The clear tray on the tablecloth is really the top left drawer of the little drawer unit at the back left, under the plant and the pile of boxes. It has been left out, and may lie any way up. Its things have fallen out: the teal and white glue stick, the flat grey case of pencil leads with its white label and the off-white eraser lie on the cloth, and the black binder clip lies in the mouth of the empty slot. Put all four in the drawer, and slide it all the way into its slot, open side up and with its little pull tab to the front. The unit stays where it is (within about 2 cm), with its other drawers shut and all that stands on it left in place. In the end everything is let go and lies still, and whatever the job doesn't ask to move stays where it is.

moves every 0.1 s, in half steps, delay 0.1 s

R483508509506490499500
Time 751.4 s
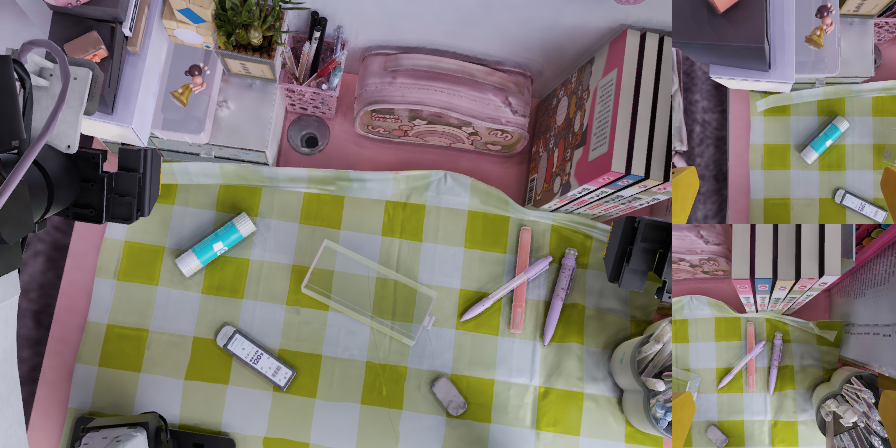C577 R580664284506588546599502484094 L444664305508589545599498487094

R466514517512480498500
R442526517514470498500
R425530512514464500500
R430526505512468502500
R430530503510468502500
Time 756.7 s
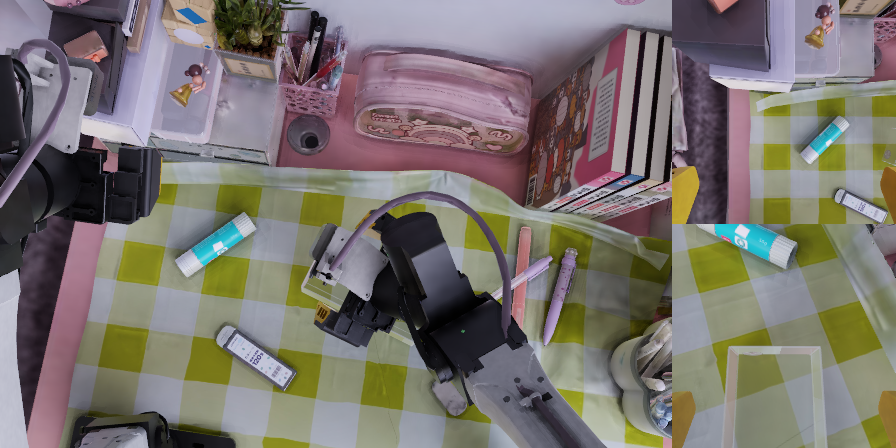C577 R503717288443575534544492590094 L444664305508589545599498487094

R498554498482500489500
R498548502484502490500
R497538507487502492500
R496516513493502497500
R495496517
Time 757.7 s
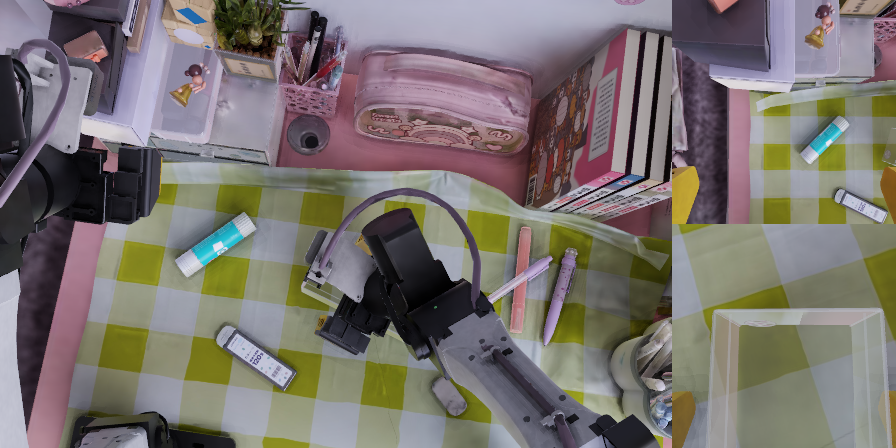C577 R503730286449583523542501591094 L444664305508589545599498487094

R499494506500502500468
R501498504500502500484
R501498504500502500492
R501498504500500500492
R500498502500500500492
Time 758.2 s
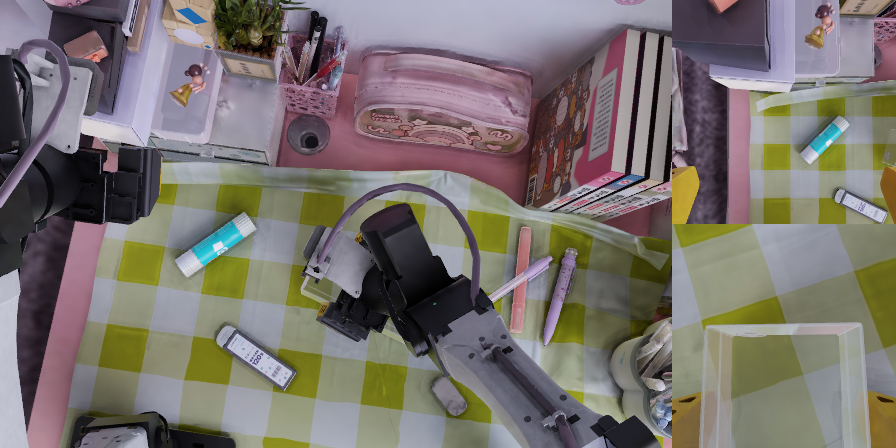C577 R502729286449583523543501590071 L444664305508589545599498487094

R498484502506500501490
R498468500511500504490
R498452500513500508490
R498438500516500512490
R499432496509504521490
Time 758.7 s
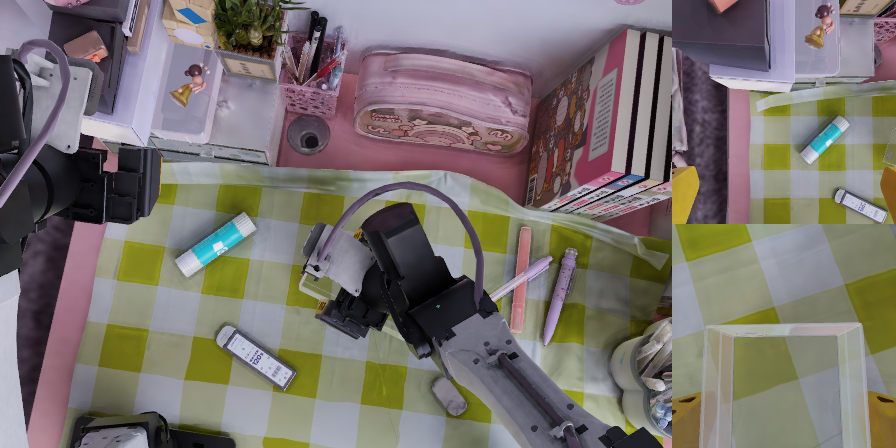C577 R502725287447581526543499590071 L444664305508589545599498487094

R501430492503506530490
R505432491492510538490
R511436494482514543490
R511442494477514546490
R510442496475514548490
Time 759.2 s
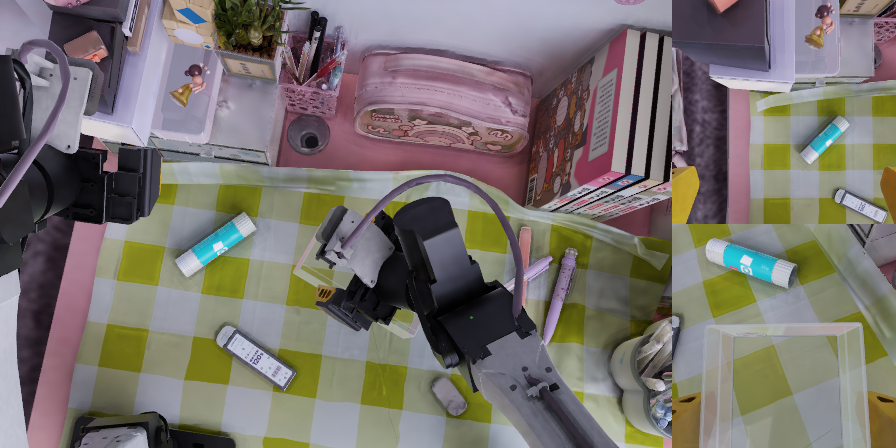C577 R502712289434569531549508587071 L444664305508589545599498487094

R510438496477514550490
R510436498477516550490
R511436494477514550490
R513444492475514548490
R515450490473514549490 L523500494500504484500
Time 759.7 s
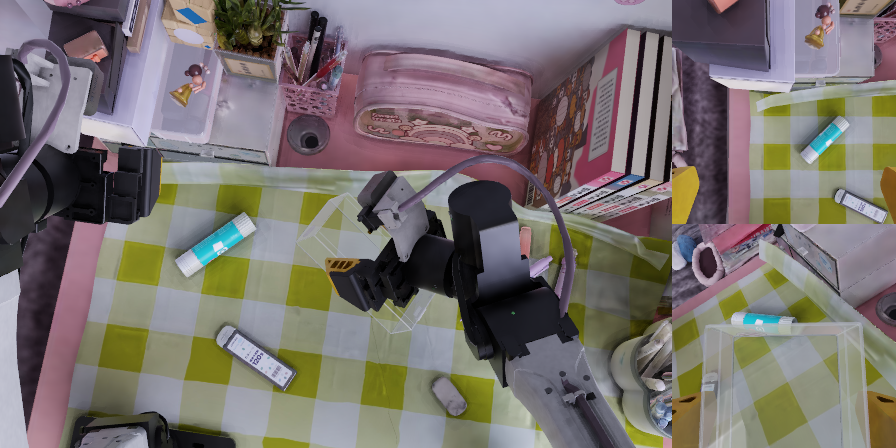C577 R504699294420550535554532578071 L444664305508589545599498487094

R515452492471514549490 L549498490501506467500
R517454489469514547490 L572498483501510453500
R519456489469514547490 L583492475502510445500
R519458489469514547490 L587482472507510442500
R519462491467514548490 L588478470509510440500
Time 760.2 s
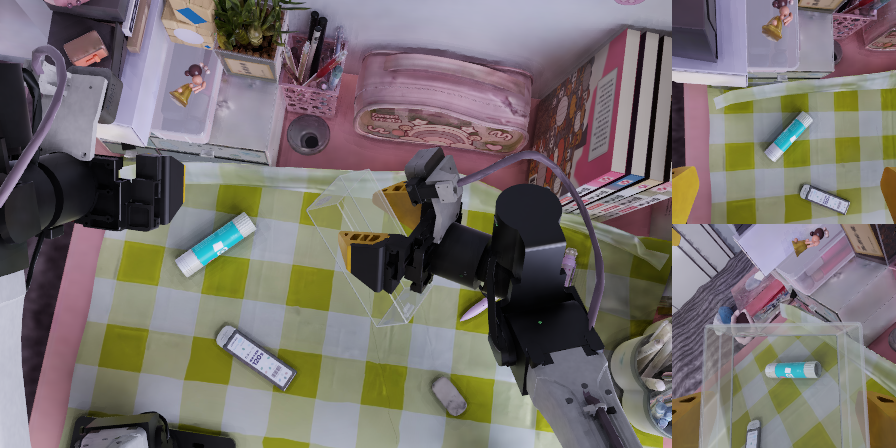C577 R507687297413527541549554569071 L452666303526587541596479484094

R521468491465514546490 L588478470507512440500
R523472492463514546490 L586478470505512441500
R523474492463514546490 L586478470503512441500
R523476494461516547490 L588478466503512439500
R526480498461516547490 L586476464503512439500
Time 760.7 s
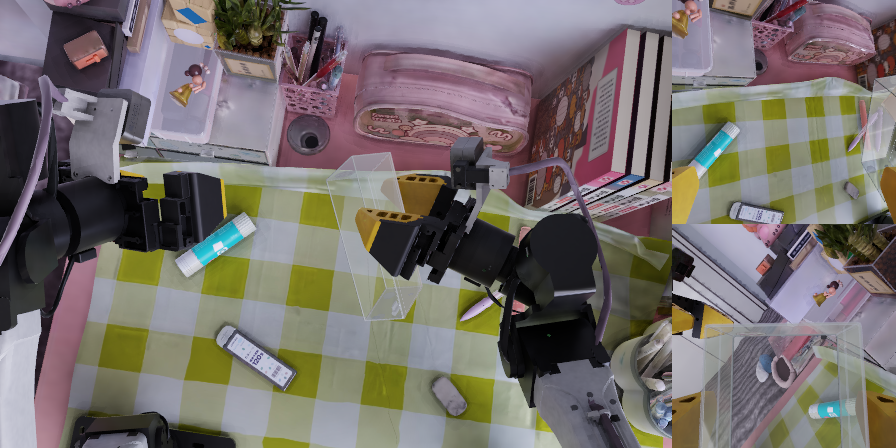C577 R510676298412505547535574558071 L466666299554572542584450479094

R529482504461518547490 L585474462500512437500
R530484510461522549490 L583474461498512438500
R530492513459524549490 L583474459494512438500
R533496519459524549490 L579478451488514439500
R534498523459524547490 L577482448483514440500
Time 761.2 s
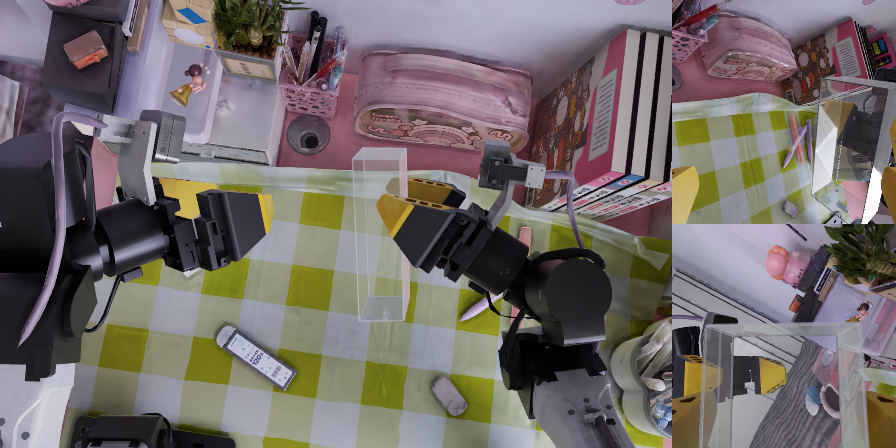C577 R513668298417487554514588544071 L481664296578546543560427469094

R532498523461524547490 L572490444479514443500
R532496521465526546490 L568494445477512443500
R523500515471520537490 L563498448476512447500
R515506508478516528490 L553500453473512454500
R512506502485512519490 L541504463472510464500
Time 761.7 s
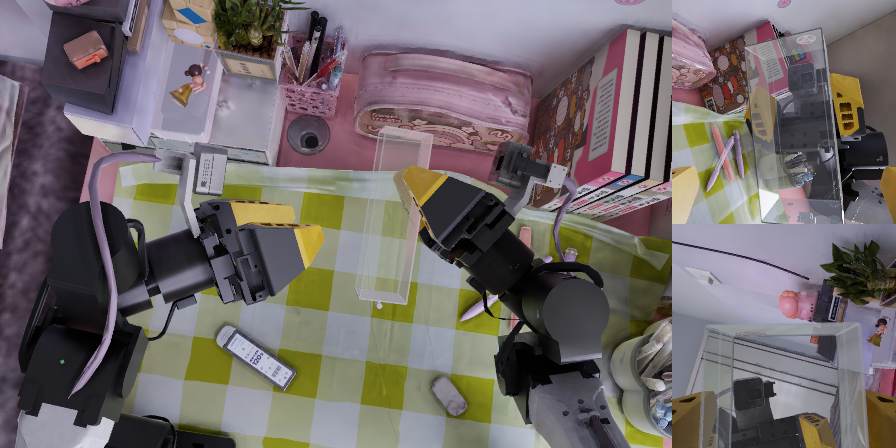C577 R517664302427478565495596526071 L496662289593514535528412462094

R512508500492510511490 L527512476474506476500
R512508498495510507490 L518514483479502485500
R510510496496508503490 L512512488487500492500
R507510495498508502490 L509508491495500495500
R507510495498506502490 L507504491499500494500
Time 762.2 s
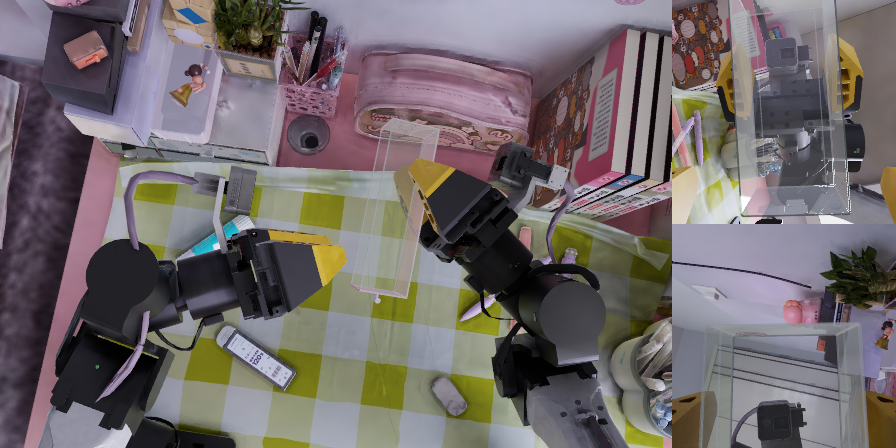C577 R517664303430478568490597522071 L501666284596506528514405472094

R505506495 L509504491
R506498497 L509506491499502496500
R502496498 L507504493
L503500495
L502498498
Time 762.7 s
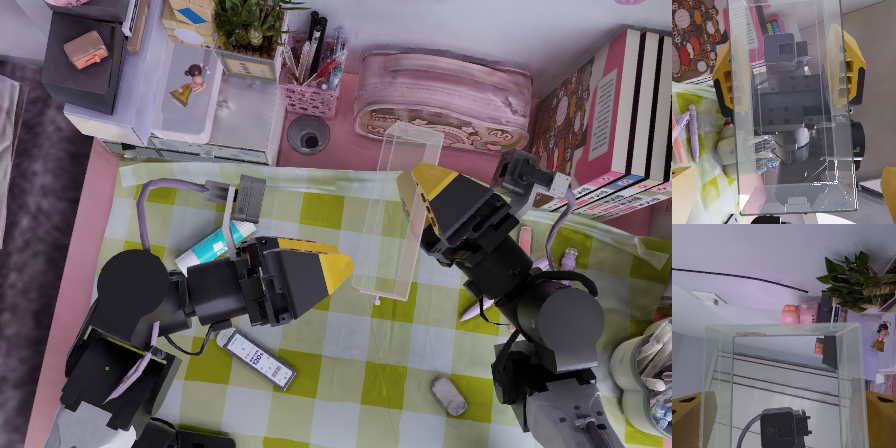C577 R518665302432477570489597521071 L503668283596504527512404473094

L500494498
L500494498
L500494498
L500494498
L500494498
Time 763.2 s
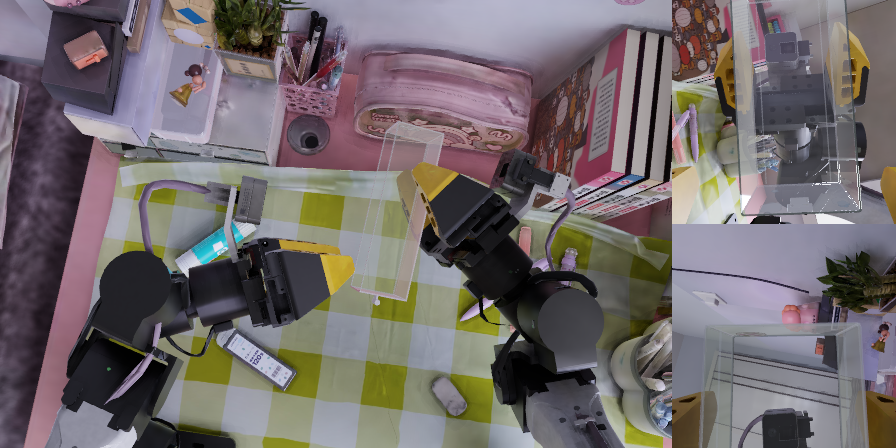C577 R518665302432477570489597521071 L503668283596504527512404473094

L500496498
hold
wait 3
L506500499498508502500
L512500498497516505500
L517498503495520505500
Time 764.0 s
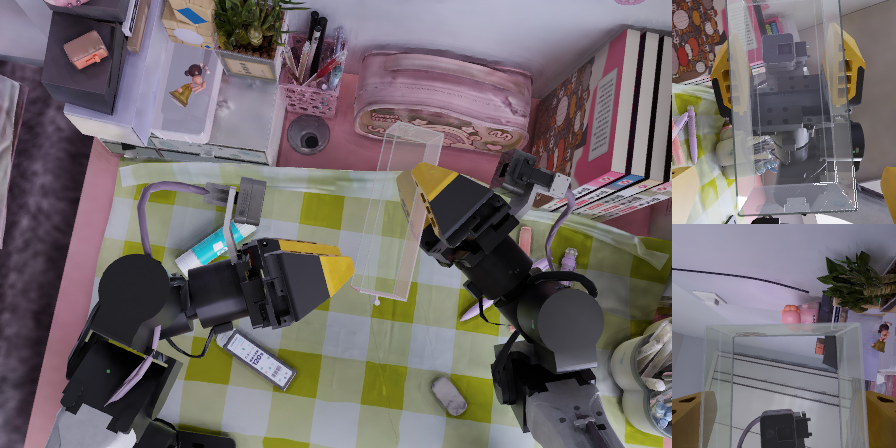C577 R518665302432477570489597521071 L503668282596504527511404473094

L517486507497522505500
L523474506503520504500
L527472506502518502500
L529476504502516502500
L528480500502516502500
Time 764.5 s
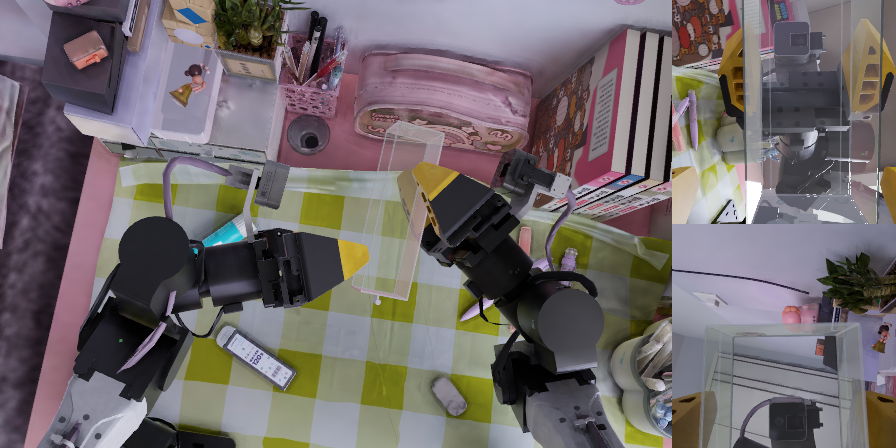C577 R519665303433477571489597521071 L507670285598509519513403479094

R495502495 L530480497502516502500
R491502493501496496490 L523482494504514499500
R487502492501494496490 L523482494504514499500
R493502495 L522482499504512499500
L523480503504512499500
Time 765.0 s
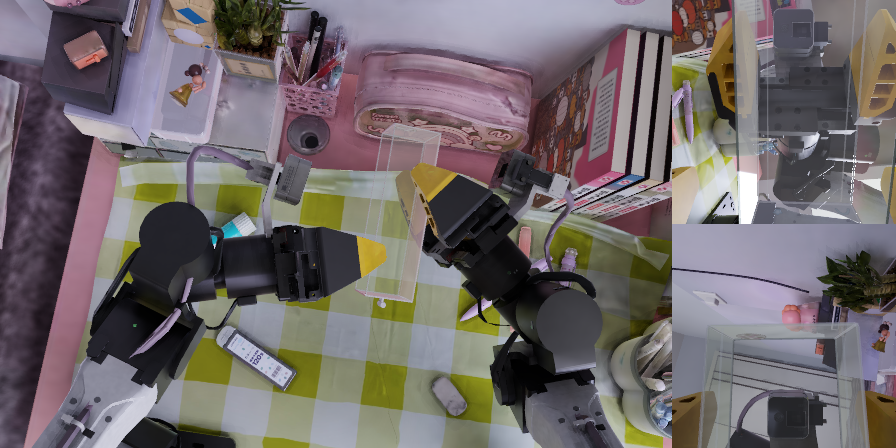C577 R518665302432477570490597522071 L511670284599511513513403481094

R507500503 L521478503504510499500
R507500503 L514478502506508499500
R507498503 L510476500506508499500
R505500503 L507478503506506499500
L507478503506506499500
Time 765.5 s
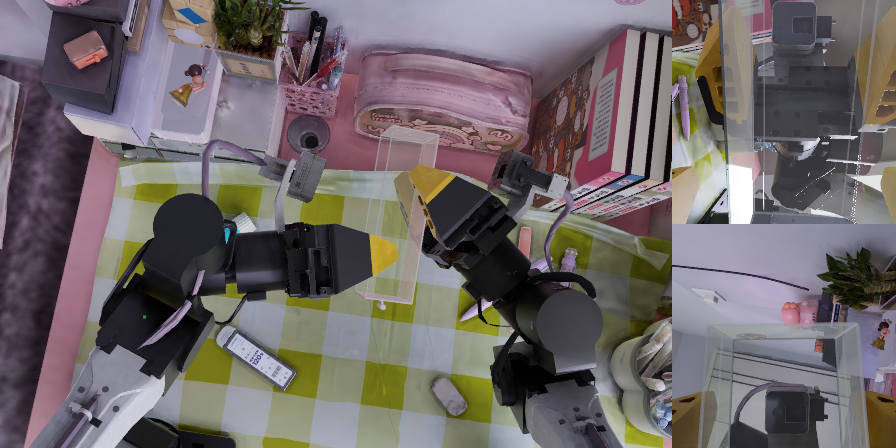C577 R518665302432477569490597522071 L513670285599511510513403481094

L506480501506506499468
L506480501506506499468
L504490501504504499484
R500496500 L502496502502502500492
R500496500 L500496500502502500492
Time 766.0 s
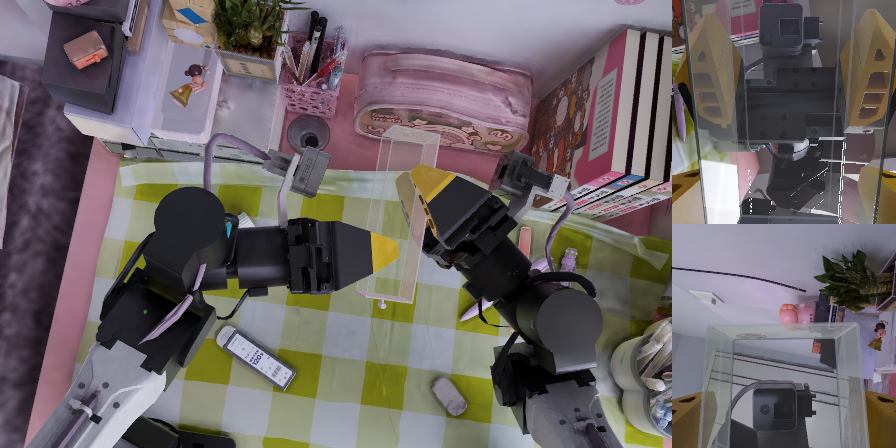C577 R518666302432478570490597521071 L514668285599511509512403480071

R498496500 L500496500502502500492
hold
hold
hold
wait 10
R500498500500500500524 L500498498502500498460
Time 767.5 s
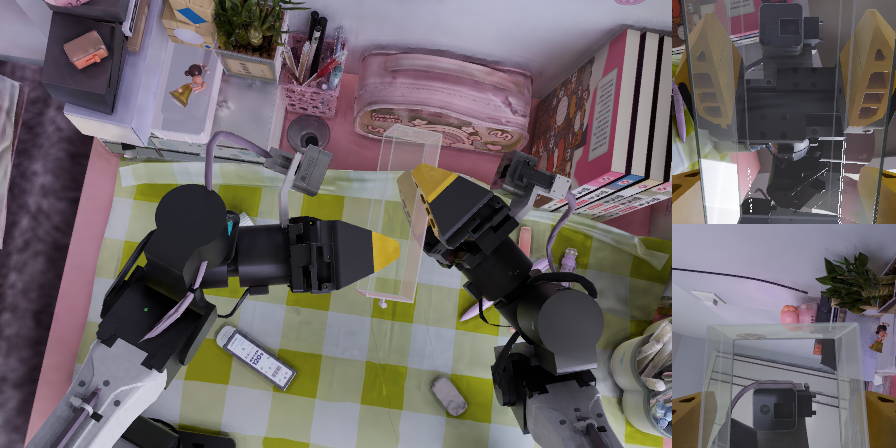C577 R518666302432478570490597522071 L514668285599511508512403479071

R500498500500500500524
R500498500500500500515
L499504504
L499504506
L499504506
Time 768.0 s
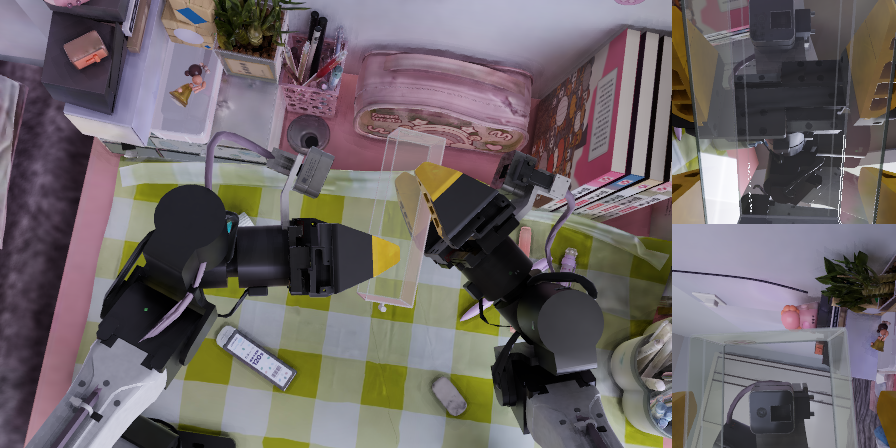C577 R518666302432478570489597521093 L514667284599510506511403478071

R513514482499502496500 L499506506
R529530463499506492500 L499506506496496503490
R540552445493502481500 L499508504
R546574442485498470500 L498506502
R531560455490494473500 L498504502
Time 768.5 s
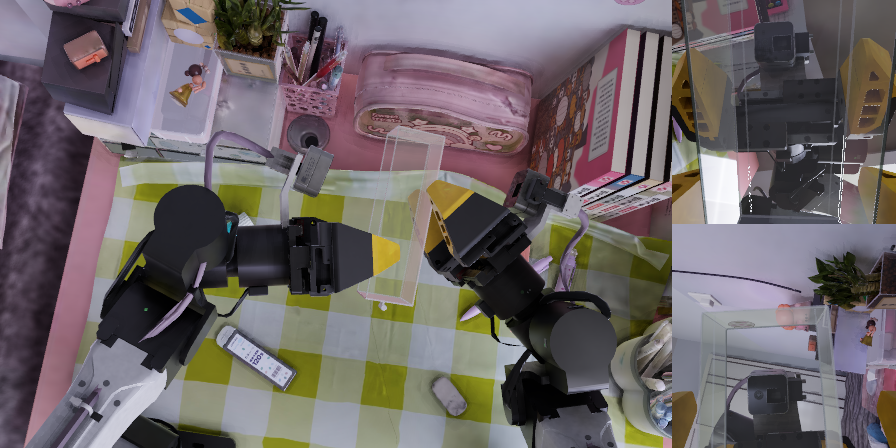C577 R523668297433483572494598517093 L514667284599510506511403478071

R520548460497486466500 L495524495508504513490
R515542467496482460500 L492548487514512524490
R518526471503480455494 L488544486531518530490
R516492473517476453494 L489522492549522527490
R519486477519476451493 L490510500559526525490
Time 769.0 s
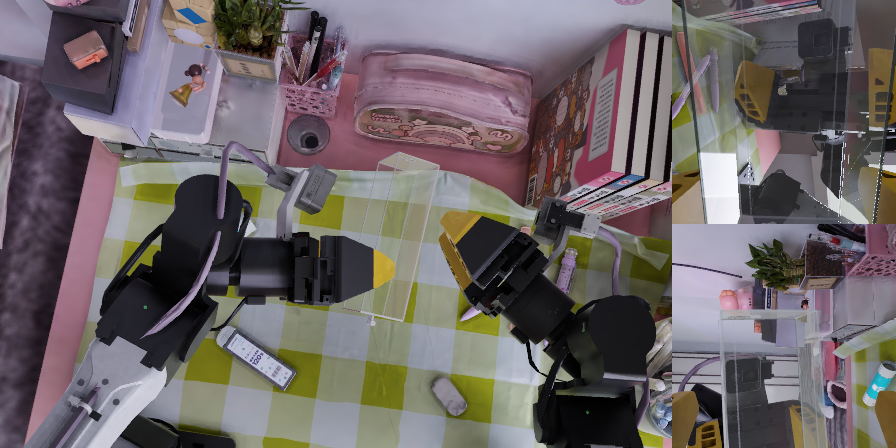C577 R529679292428508568514599502089 L512678281596527502527405483071

R519490479519476451500 L491510507561526525490
R521492480520476448495 L492516513561524525490
R522494484520476448500 L492520515559524525490
R524502488518474447500 L492524515555524528490
R527506492516474447500 L492526515551524528490
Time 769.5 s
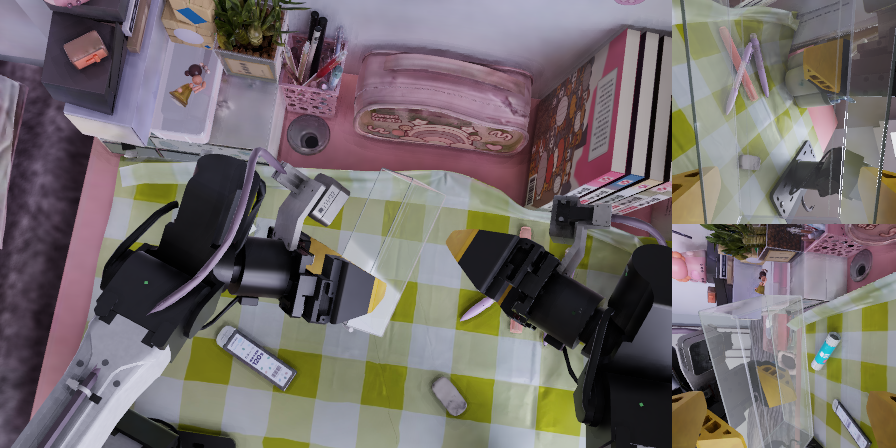C577 R533680286424534556540592498082 L509685280588547497542420457071

R532506497516476445494 L494530515549524529490
R535508503515478443494 L494534513547524531490
R539512506511480444494 L494538513543524532490
R542516508508480444500 L494540513542522534490
R541520506504480445495 L492542513540522534490
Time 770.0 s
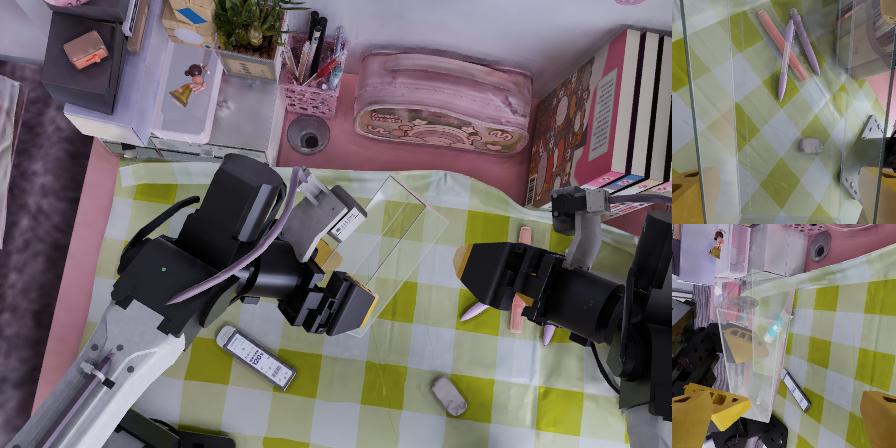C577 R537680284430557544565576504075 L507694281575566500549444434071

R539522504502480445500 L492544511540520534490
R539524502500482445495 L490548512538520535490
R538524500496482448500 L489554508536520537490
R540524498494482448500 L487566508534518539490
R540526498492482449500 L483574505530518540490
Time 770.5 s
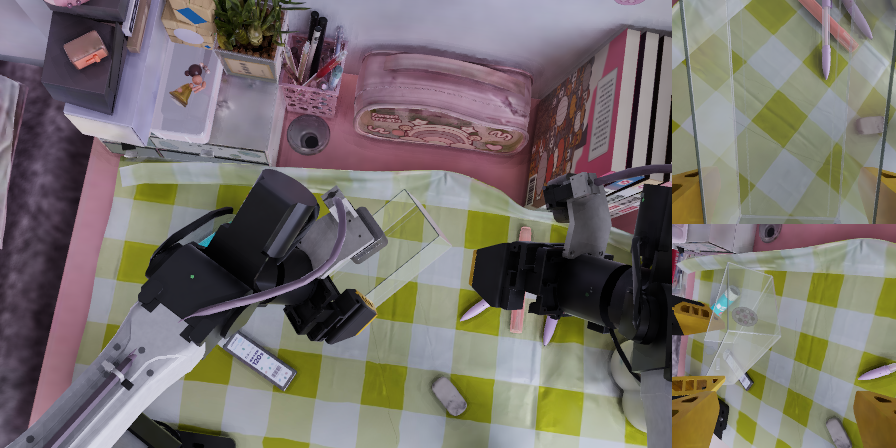C577 R543682283447578534584553511069 L506702282560579509549472417071

R538526496490484447494 L480580501529516542490
R538524496490484447494 L480578499529516540490
R540524496490484447494 L481580493522516539490
R541524494488486447500 L480584489514514538490
R541522494488486449500 L484578486501512532490
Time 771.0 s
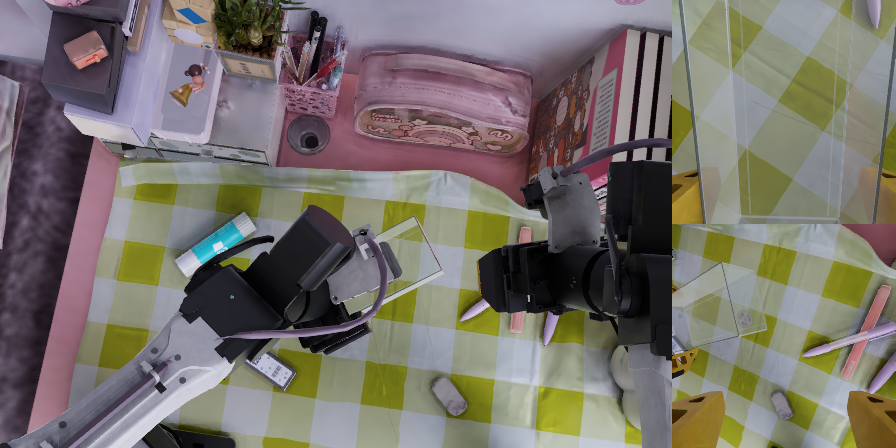C577 R548685282470592524595526520062 L504715281542589519542499409071

R540520496488486449500 L486572486490508528490
R530518497492486459495 L490562489487504522490
R518516499493488469495 L495558491485504519490
R514512500495494481500 L497536492490504512490
R512508500494496489500 L499516496495504505490
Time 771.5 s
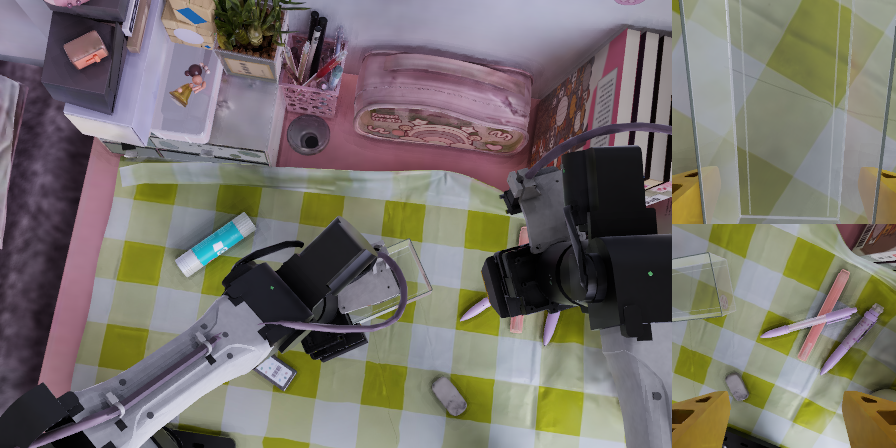C577 R551688282491598517596504528057 L502728279528595512539500408071

R510506498495498493500 L502508498
R508506499497498494500 L502508498
R508506497 L500508498498502502524
R506506497 L500508498498502502524
R504506497 L500508498498502502520
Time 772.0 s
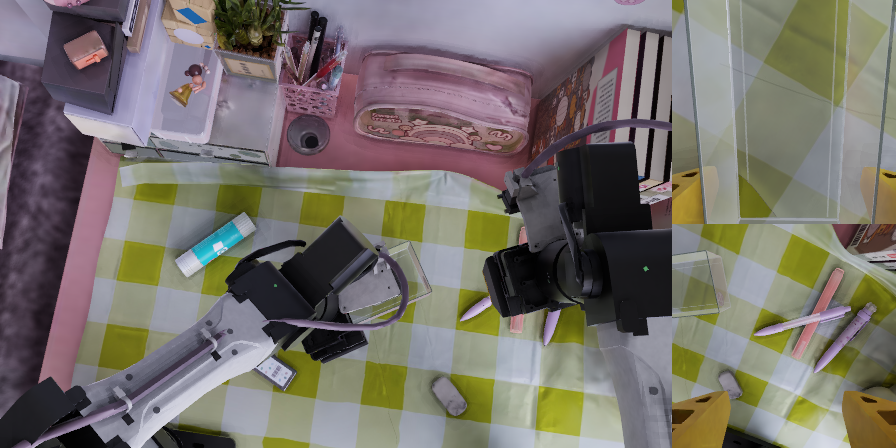C577 R552688282493598516596502529057 L502729279527596511539500408083

R504506497
R502506498
R500504498
R499504496 L500478500505500493500
R500504498 L500456498510500488500
R500504498 L481434497514494484500
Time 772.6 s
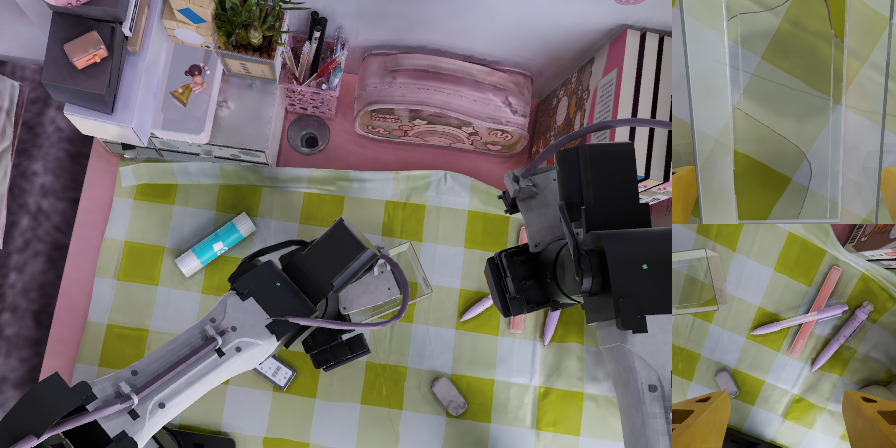C577 R553688282495599516595501530057 L502729279527596511538500408093

R500504498 L463422494514488484500
L456440491508488489500
L439462495501480496494
R500504498 L423476498494472501494
R500504498 L415476499492470503500
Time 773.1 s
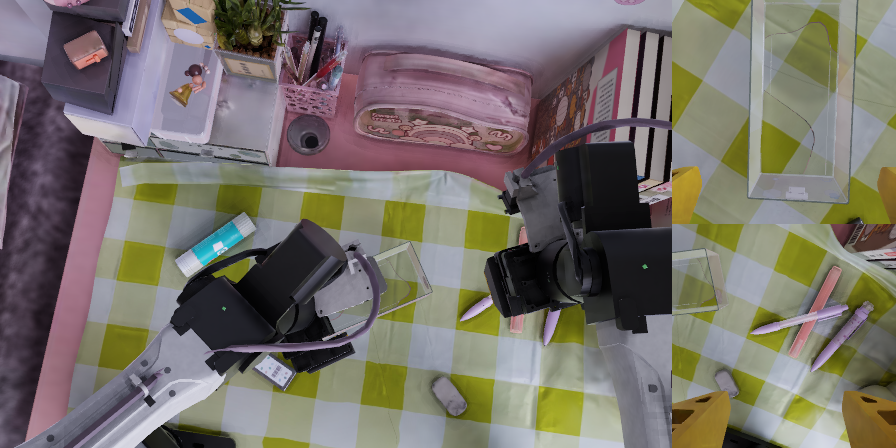C577 R553688282495599516595501530057 L496716279534592520544503410090

L415470503494468501495
L420464506496468499495
L431458511497470496500
L436450516501472494494
L436444520503472491494
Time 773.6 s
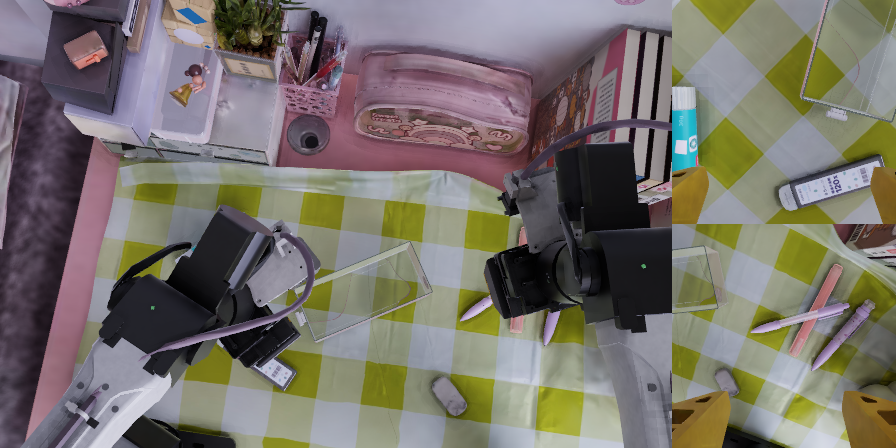C577 R553688282495599515595501530057 L478711279524595521563501422082

L440446517505476491500
L440446515505476491495
L438444516503476491495
L440446515503476493500
L440446517505476493495
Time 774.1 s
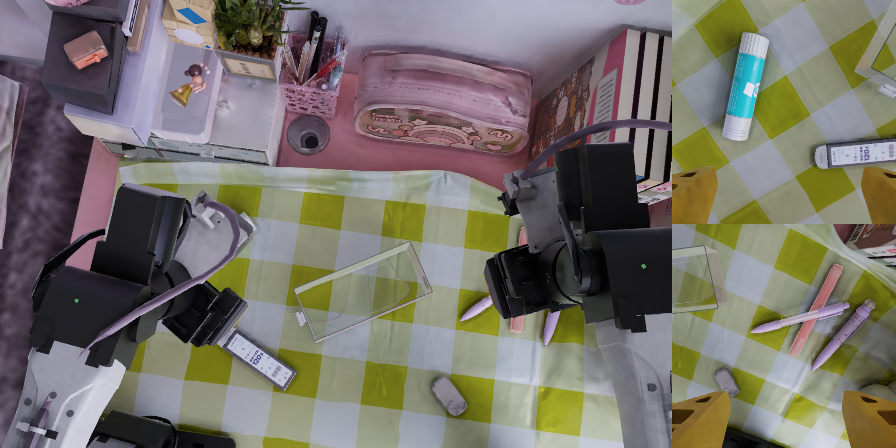C577 R553689282495599515595501530057 L463703283520595524579499438074

L438450516503476493495
L438452516503476495500
L436454518501474496494
L434456516499474496494
L434456516501472496500
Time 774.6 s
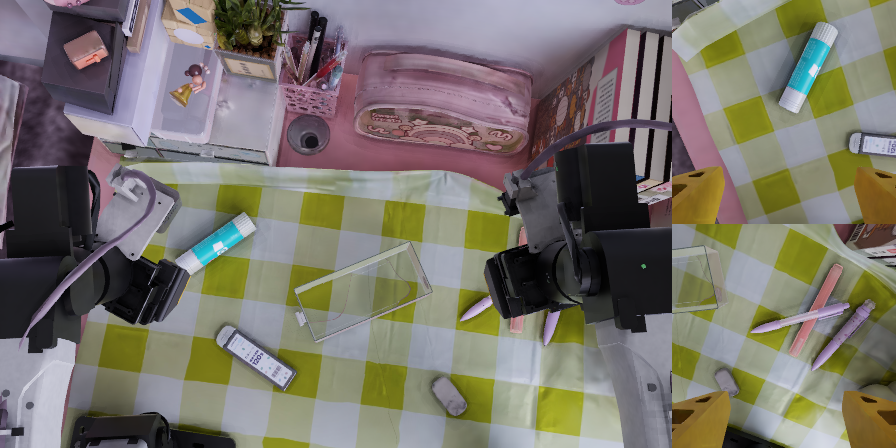C577 R553689282495599515595501530057 L448695287514595528590500456066

L436456516501474496495
L440458515501474496495
L448464514501478496500
L459470510501482496500
L477476506503488495500
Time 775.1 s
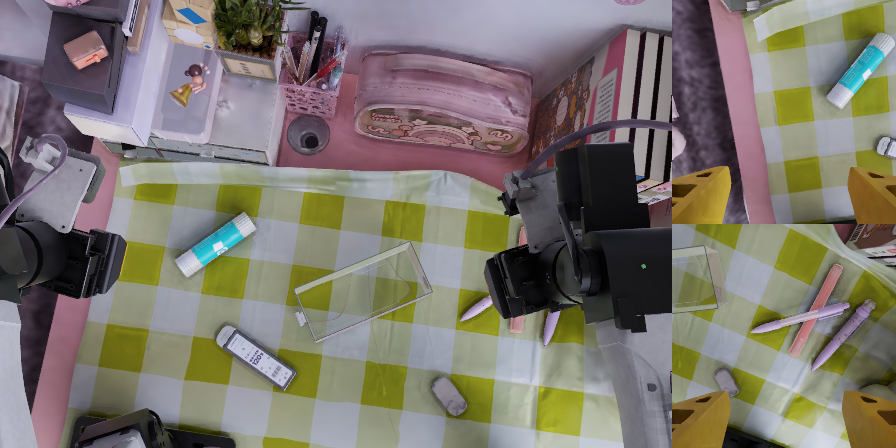C577 R553689282495599515595501530057 L434688290508596528597499475060

L481478505504490497500
L483480505504490497500
L481480507504490497500
L483482505503492495500
L484484502501492496500
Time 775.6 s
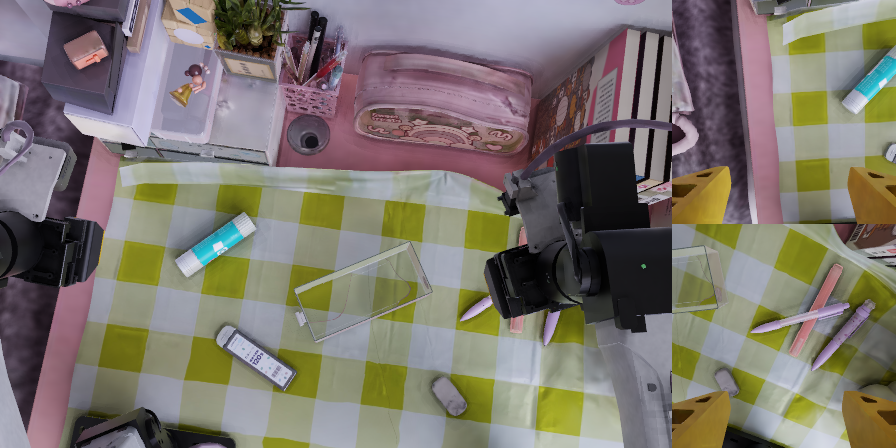C577 R553689282495599515595501530057 L429685292506595530598500481060

L488484502504492497500
L488484504504494497500
L488484504504492497500
L492486503504494497500
L498490500501496496500
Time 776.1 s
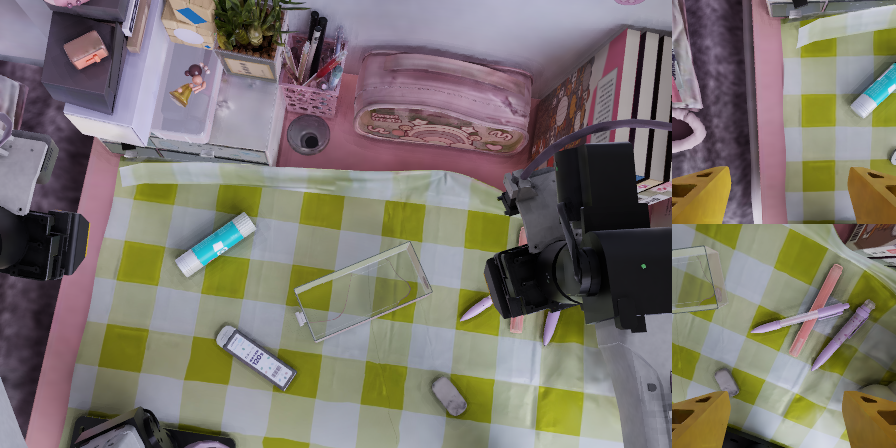C577 R553689282495599515595501530057 L426684293504595530599501484060

L500490498
L500490498
L500490498
L500490498
L502492500
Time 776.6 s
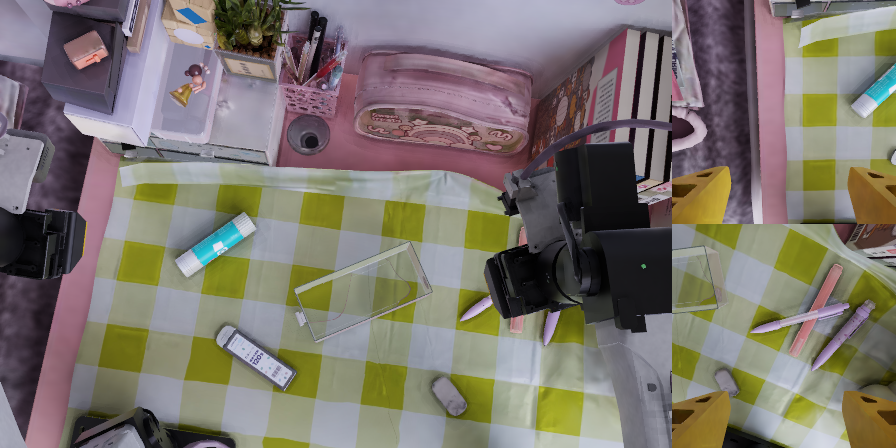C577 R553689282495599515595501530057 L425683293504595530599500485060

L504496499
L504498499
hold
hold
hold
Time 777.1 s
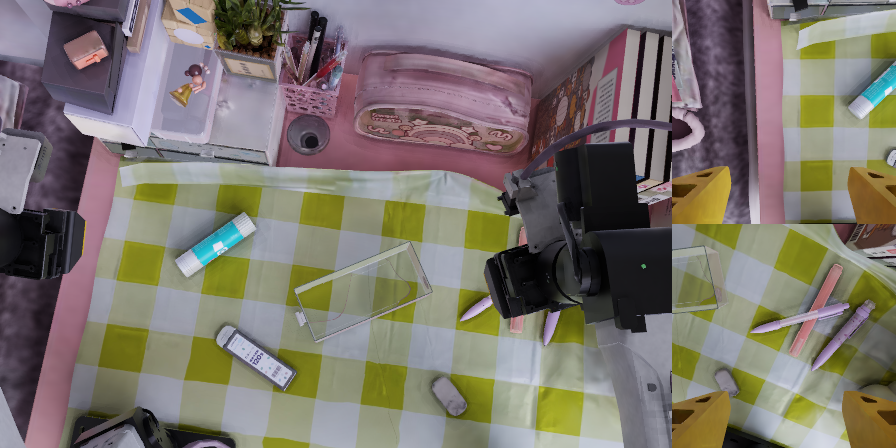C577 R553689282495599515595501530057 L426683293506595531599499486060

R476508500
R452516501502496500500
R430524495502494500500
R425528489500492500500
R425528485500492500500
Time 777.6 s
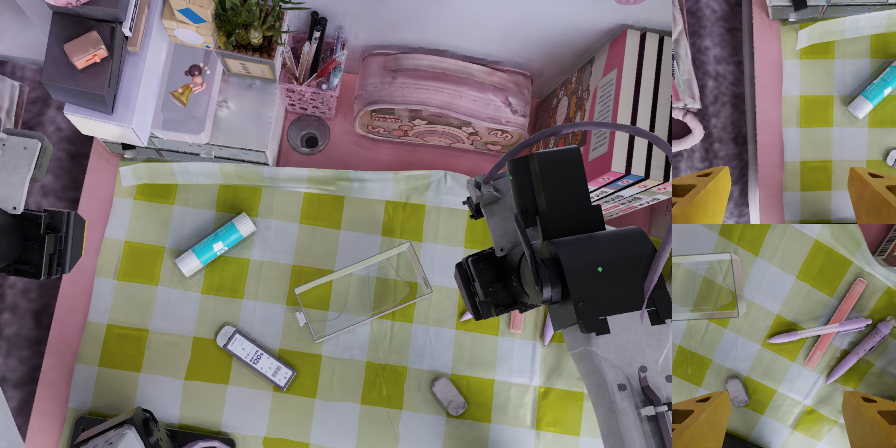C577 R544692282494599516593500536057 L426683293506595531599499486060

R454516491
R454518489498498500500
R444522489498494500500
R427530485498488498500
R450526490496494499500
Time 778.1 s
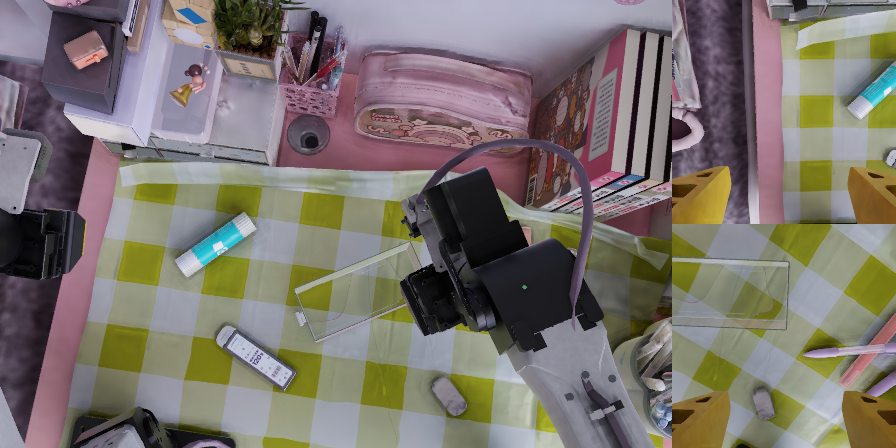C577 R530696279491598516589500545057 L426683293506595531599499486060

R452526489495494497500
R444528489496492499500
R427534485496488499500
R451526487495494497500
R451526487495494497500
